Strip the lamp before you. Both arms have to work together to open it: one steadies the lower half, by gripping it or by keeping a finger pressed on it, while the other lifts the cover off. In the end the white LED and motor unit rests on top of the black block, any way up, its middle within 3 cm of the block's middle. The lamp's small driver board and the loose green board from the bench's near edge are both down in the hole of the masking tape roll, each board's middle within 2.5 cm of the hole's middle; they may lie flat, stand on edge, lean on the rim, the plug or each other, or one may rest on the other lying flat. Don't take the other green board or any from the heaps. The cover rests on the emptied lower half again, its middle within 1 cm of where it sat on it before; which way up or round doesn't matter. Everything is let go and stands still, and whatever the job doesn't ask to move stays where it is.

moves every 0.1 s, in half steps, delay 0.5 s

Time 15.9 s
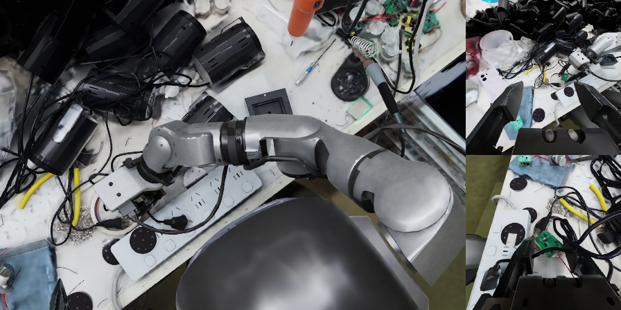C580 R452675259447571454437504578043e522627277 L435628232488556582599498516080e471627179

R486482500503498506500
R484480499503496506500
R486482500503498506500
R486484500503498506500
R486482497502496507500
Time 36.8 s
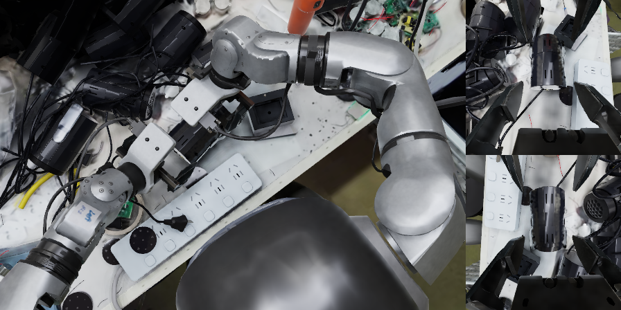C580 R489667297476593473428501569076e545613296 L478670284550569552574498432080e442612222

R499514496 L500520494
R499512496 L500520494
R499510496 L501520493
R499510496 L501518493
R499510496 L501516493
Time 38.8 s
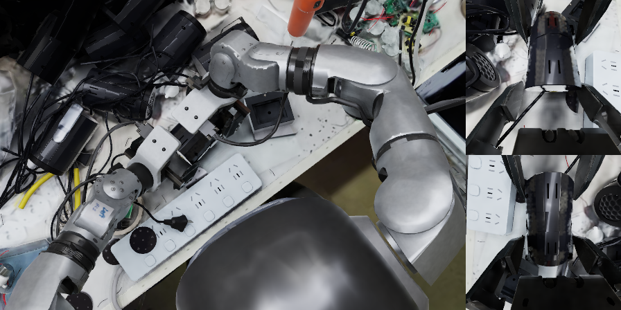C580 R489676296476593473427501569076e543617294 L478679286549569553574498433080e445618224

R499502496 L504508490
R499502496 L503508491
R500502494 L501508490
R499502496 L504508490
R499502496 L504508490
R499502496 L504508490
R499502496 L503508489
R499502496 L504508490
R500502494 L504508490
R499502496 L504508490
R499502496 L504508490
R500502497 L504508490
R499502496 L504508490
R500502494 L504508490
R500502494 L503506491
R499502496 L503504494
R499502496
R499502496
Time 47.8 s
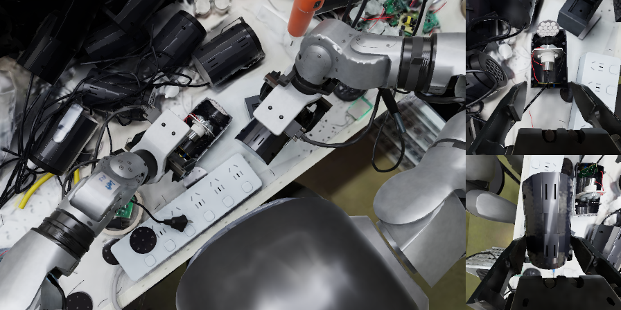C580 R520661294479595476426500567068e572602290 L478673285538583540574498433068e444610231

R504500501 L499500499478500520495
R503500503 L489506492473496522495
R503500503 L493502496471496525495
R503502503 L493500499476498522495
R503502503 L489502497475496523495
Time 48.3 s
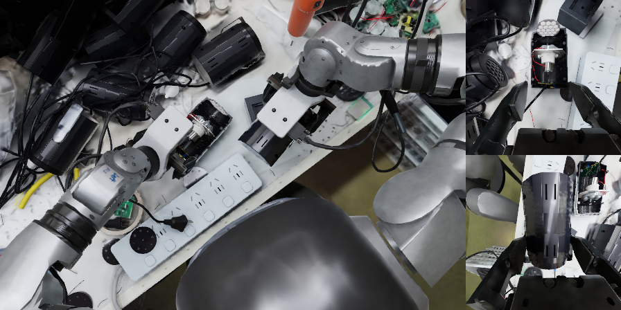C580 R521661293480595477426500567068e573601290 L480671286534588534573498432064e445609235

R503502503 L487500499472496526495
R503500503 L493500499476498522495
R503502503 L486500495475496523495
L484500496471496527495
R503500503 L489498500478498523495
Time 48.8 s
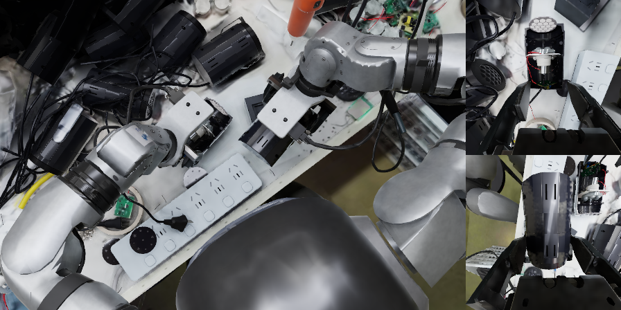C580 R521661293480595477426500567068e573601290 L479671286520596519574498433056e452606246

L482500499489494514495
L476502499497494509495
L487500502500498506495
L490500502499500504495
L490500502499500504495
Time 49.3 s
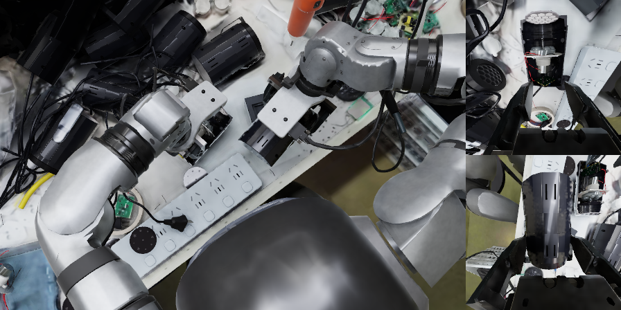C580 R521661293479595477426500567068e573601290 L483671286506600500573495432047e460604254

L489500503
L490498504
L492498506
L493500504
L494500503
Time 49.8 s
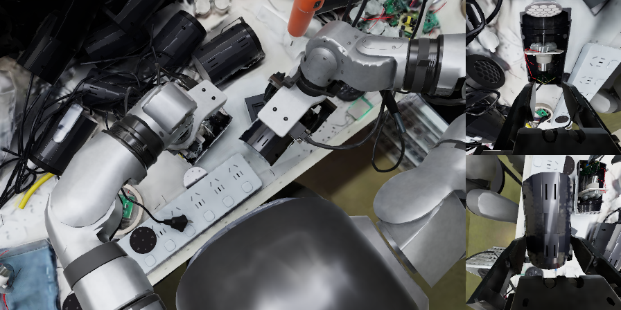C580 R521661294479595477427500568068e574601290 L480671285504600498574496433039e463603256

L494500503
L496500501
L496500501
L496498501
L496500501
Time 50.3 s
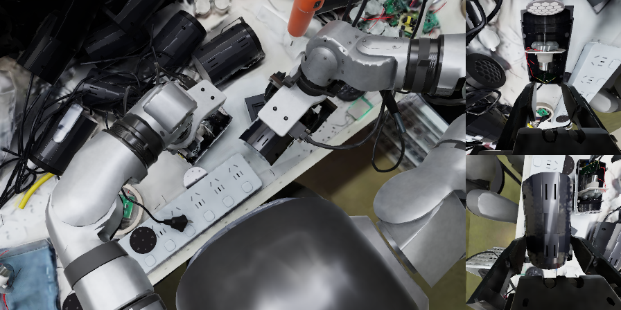C580 R521661294479595477427501568068e574601290 L480671285503600498574496433038e463603256

L496500501
L496500501
L496498501
L496498501
L496500501
L496500501
L496500501
L496498501
L496498501
L496500501
L496500501
L496500501
L496500501
L496500501
L496498501
L494498500500506503495
L490496499500510503495
L487496499503514503500
L489496497501516501500
L490496496501518501500
L491496497500516503500
L490498499501542504500
L493498502501570504500
L496500501500590503495
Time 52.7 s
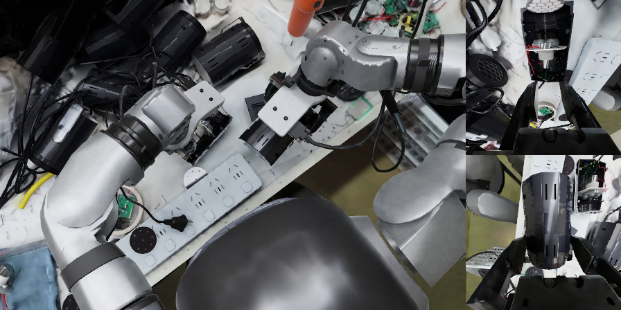C580 R521661294479595477427501568068e574601290 L479671285503600498570496429033e462601256

L496504499500594503495
L494506497500596503495
L494504497500598503495
L496504499500598503495
L494502497500596503495
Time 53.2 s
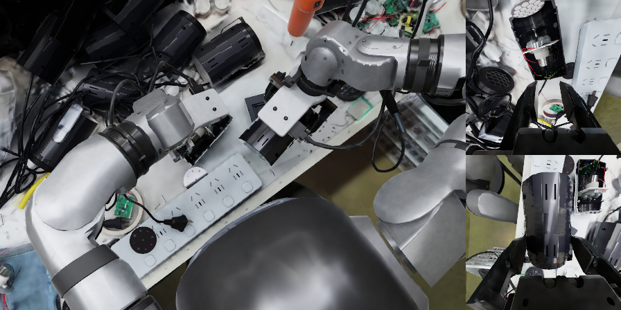C580 R521661294479595477427501568068e574601290 L478669285502600498540498409031e460597255

L492502500500594503500
L489500503501592504500
L489500503501560504500
L490500502501530504500
L492500503500508503500
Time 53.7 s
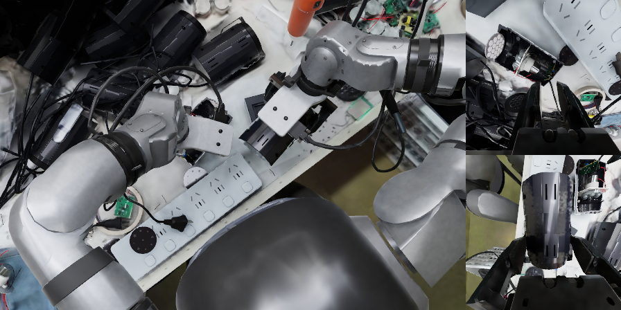C580 R521661294479595477427501568068e574601290 L480670284502600498463498407022e459593254

L492500506
L492500506
L493500504
L493500504
L493500504
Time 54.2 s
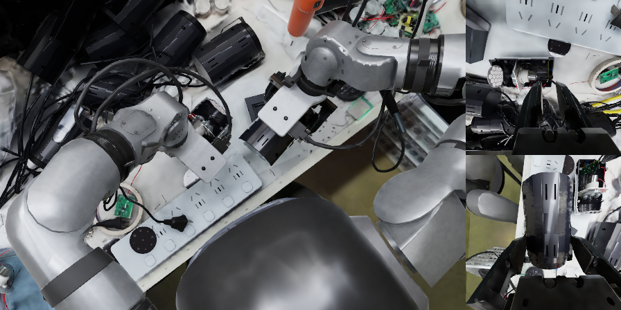C580 R521661294479595477427501568068e574601290 L479670283501600497434498425021e459592254

L493500504
L493500504
L497500503
hold
hold
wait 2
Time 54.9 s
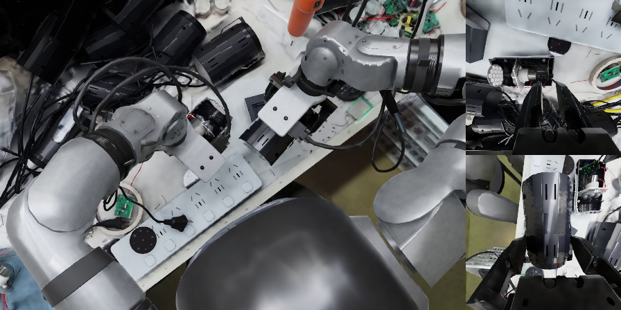C580 R521661294479595477427501568068e574601290 L478670284500600497434498425021e459593254

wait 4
L499504499
L499508499
L500512500
L500514500
L499514499
L499512499
L499510499
L500510500
L500510500
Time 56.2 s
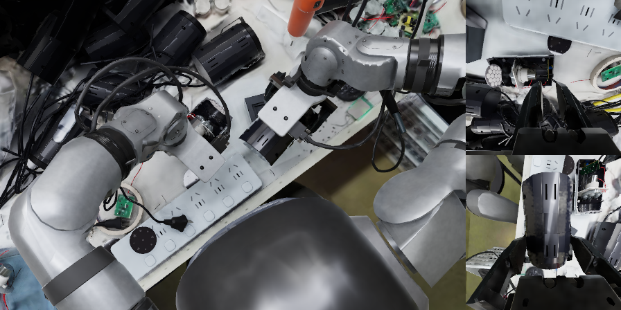C580 R521661294479595477427501568068e574601290 L478671284499600497434498425021e459593254

L499512499
L499512499
L500512497
L500512497
L500512497
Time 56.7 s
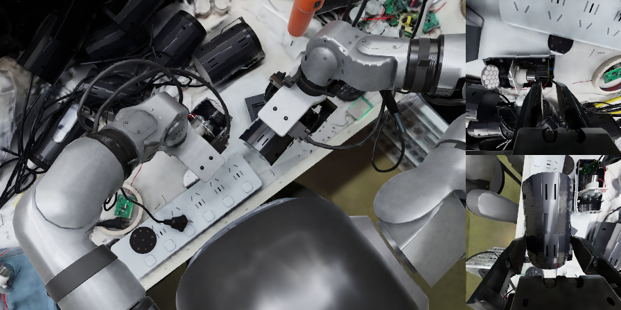C580 R521661294479595477427501568068e574601290 L478673284499600498434498425021e460595255

L500512497
L500510497
L500506497
L501504496
L501504496
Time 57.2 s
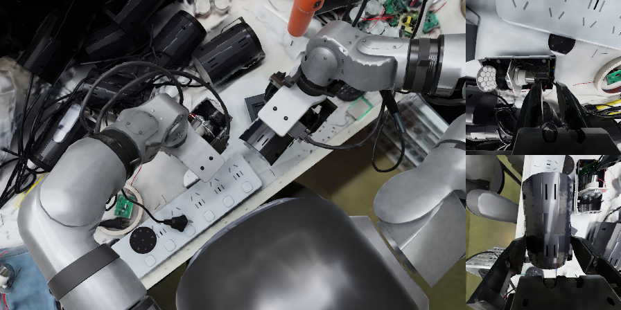C580 R521661294479595477427501568068e574601290 L478675285499600498434498425021e460596255

L503504497
L501504496
L501504496
L500504497
L500504497
L500504497
L501504496
L501504496
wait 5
L500500500500500500494
L500500500500500500494
L500500500500498500489
L500500500500500500491
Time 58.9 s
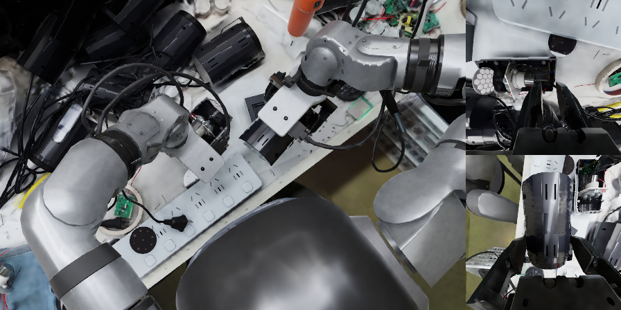C580 R521661294479595477427501568068e574601290 L478676284499600497434498425021e460597255

L500500500500500500493
L501500499500500500495
L500500500500500500495
L500500500500500500495
L500500500500500500504
hold
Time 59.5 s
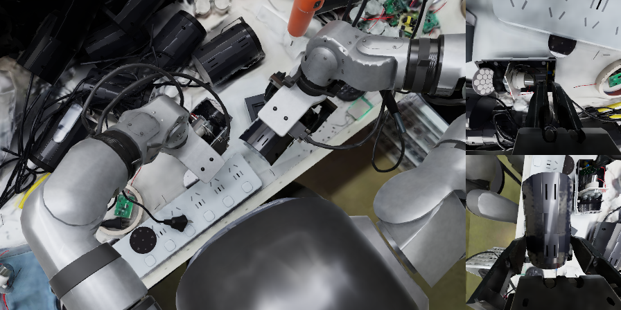C580 R521661294479595477427501568068e574601290 L478676284499600497434498425007e460597255

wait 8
L499488501
L500478503
L501450504504500496500
L506426506510498490500
L501440493514498486500
L498466484515500481500
L491484480517502483500
L494490486513504490500
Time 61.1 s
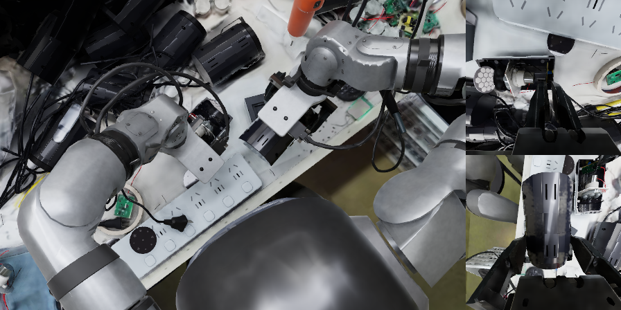C580 R521661294479595477427501568068e574601290 L477673285499600499434498425007e458594253

L493494487513504490500
L488500486514504488500
L478500482517502486500
L485504478515504487500
L487504476515504487500
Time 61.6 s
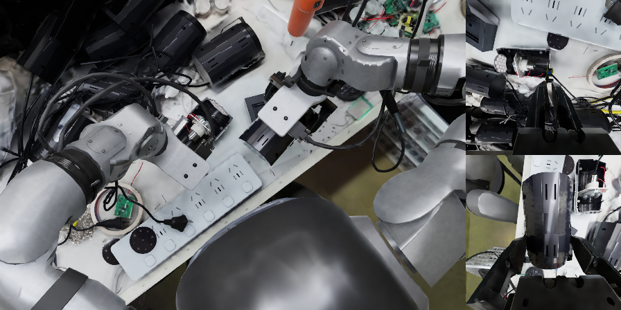C580 R521661294479595477427501568068e574601290 L474664282509599509437513424007e451588246

L487504476515504487500
L485504475515504484500
L487504476514504486500
L487504476515504484500
L487504476515504484500
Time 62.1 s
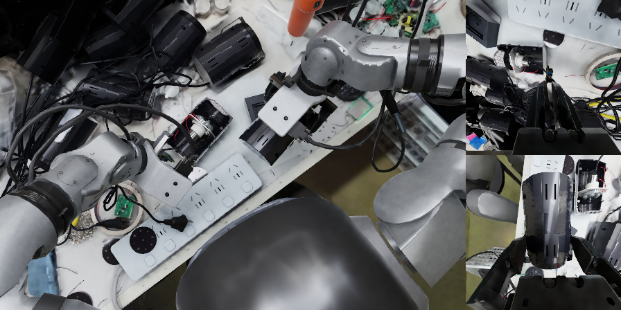C580 R521661294479595477427501568068e574601290 L470664279518596521438528426007e446587237

L483504475515502484500
L483502478514502486500
L480504478515502487500
L481504476515502487500e492518462
L481504476517502486500e494520463
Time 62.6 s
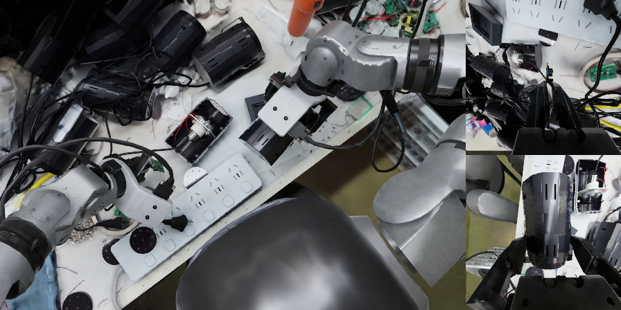C580 R521661294479595477427501568068e574601290 L466665274528590533442543431007e442589228

L481500482517502486500
L480498486518504487500
L478502482517502486500
L478504479517500486500
L480504481514500486500
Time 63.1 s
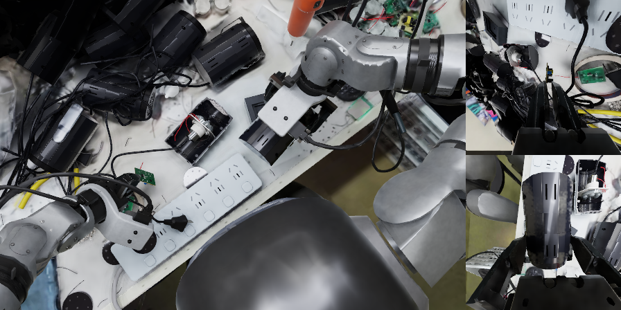C580 R521661294479595477427501568068e574601290 L461666268537582543448557437007e440591220

L481506482508500491500
L483508483
L484508485
L486510483
L487510485
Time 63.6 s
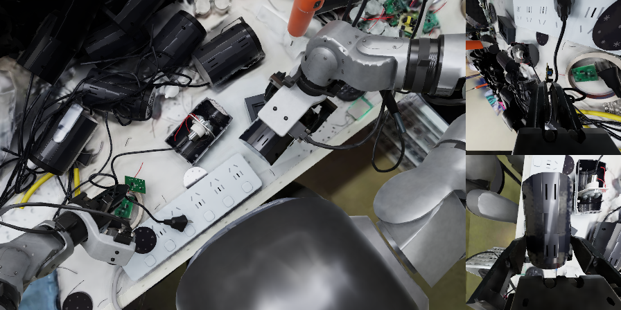C580 R521661294479595477427501568068e574601290 L457666265546571553454570446007e439594216

L488510486
L488510486
L490510487
L491508489
L491508489
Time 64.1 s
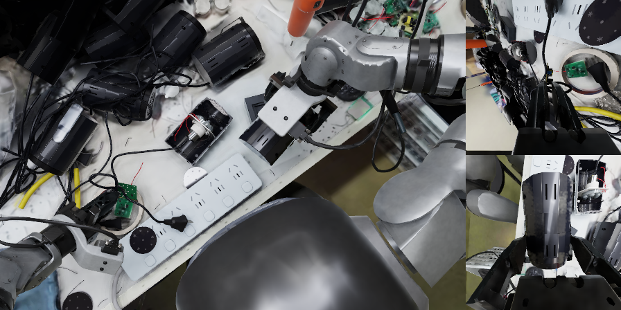C580 R521661294479595477427501568068e574601290 L453667262547569555454572448007e439595216

L493508487e500510492
L493508487e500510492
L493502493501500499500
L490502496
L493504493
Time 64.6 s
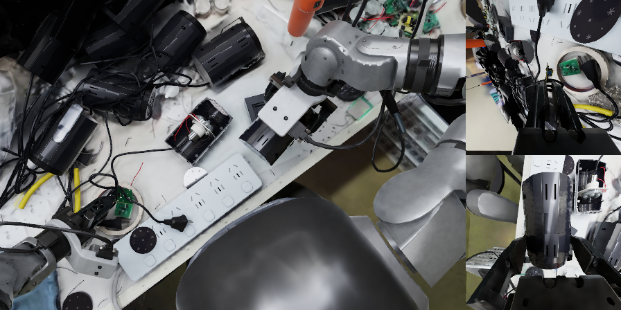C580 R521661294479595477427501568068e574601290 L451668261547569555454572448007e439596216

L493506493
L493506493
L493506490
L493506490
L493506490
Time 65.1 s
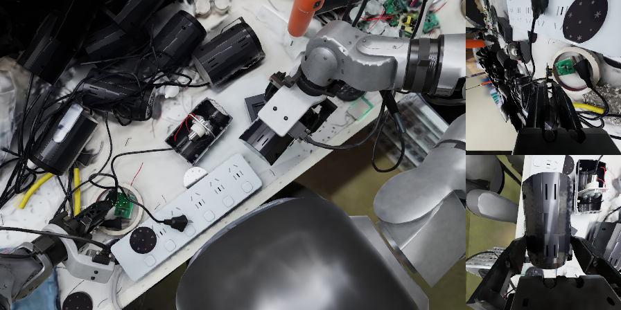C580 R521661294479595477427501568068e574601290 L450669259548569555454573449007e439598215

L493506490
L497506492
L500506492
L500506492
L500504492
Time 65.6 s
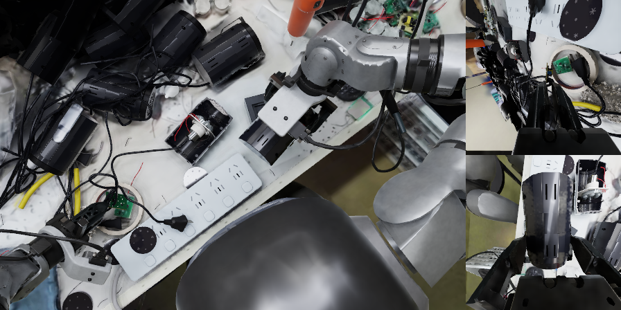C580 R521661294479595477427501568068e574601290 L449669259548568555454573449007e439598215

L498504493
L500504494
L500504494
L498504493
L500504494
L500504494
L500504494
L500504494
L500504494
L500504494
L499504496
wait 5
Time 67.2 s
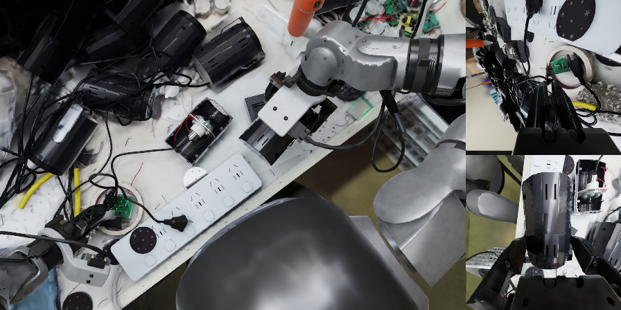C580 R521661294479595477427501568068e574601290 L448670258548569554454572448007e439599216

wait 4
L493508504
L485516507
L483514509
L485514505
L492516503
L494512503
L493502504
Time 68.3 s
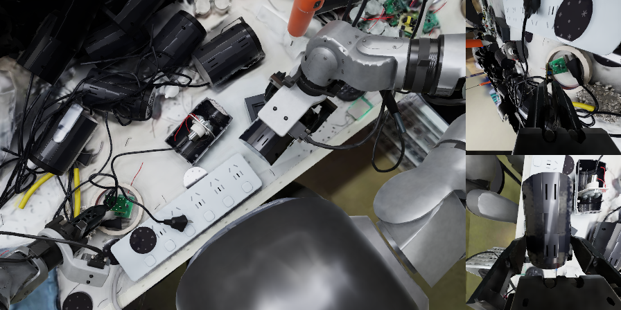C580 R521661294479595477427501568068e574601290 L448672258549569553454572448007e439600217

L493500502
L496500501
L496500501500498500517
L497500500500498500517
L497500500500498500511
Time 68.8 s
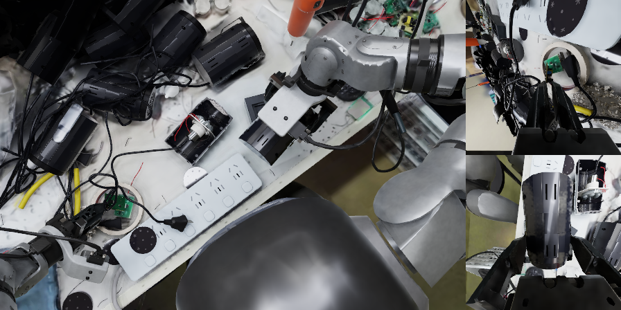C580 R521661294479595477427501568068e574601290 L446674258549569554455573448007e440603219

hold
hold
hold
hold
L493492493
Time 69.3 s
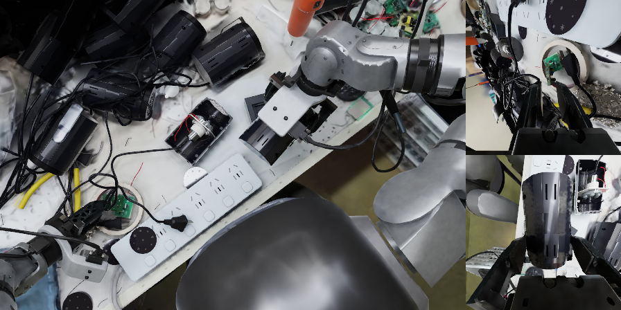C580 R521661294479595477427501568068e574601290 L446674259548569554455573448023e440603219

L487486487
L488476486
L491472486
L496460487
L500452489
L504466493
L507488493
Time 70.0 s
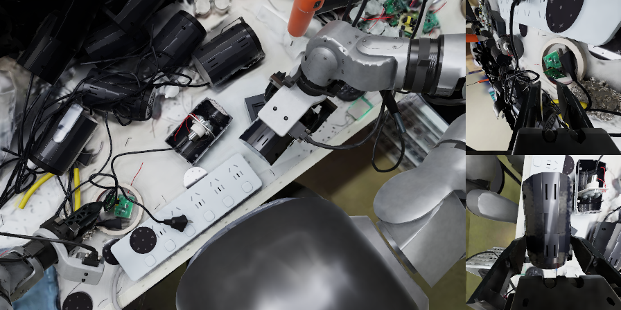C580 R521661294479595477427501568068e574601290 L444672257547569555456573447023e440601218

L506502497
hold
hold
hold
hold
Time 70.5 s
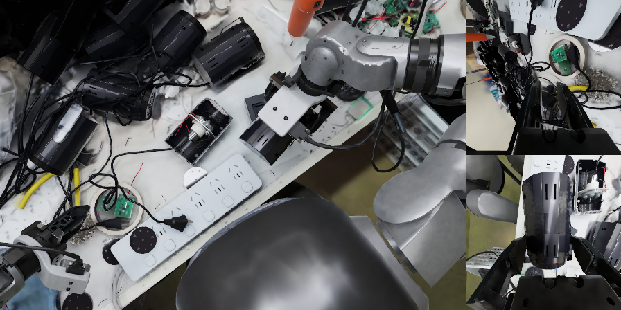C580 R521661294479595477427501568068e574601290 L443664256548568555456573447023e439596214

hold
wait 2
L509498508494494497500
L519498515490486493500
L527494524488478489500
L524494521493480490500
